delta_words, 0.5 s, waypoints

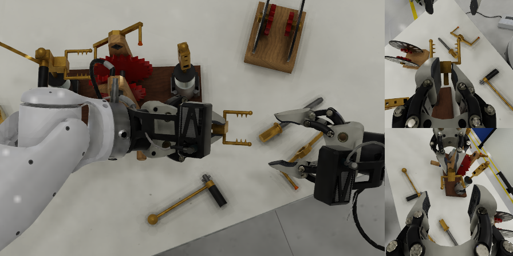R 120 730 223, -94 25 23, 9 -47 88, 64. L 34 757 250, 88 44 17, -5 44 -90, 17. Camera 925, 0 95 31, 100 0 0

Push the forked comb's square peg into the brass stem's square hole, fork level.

R left 14 down 5 away 9 ccw 1 tipright 1 open 1 L left 6 up 10 near 3 tipaway 2 cw 2 tipright 1 close 17
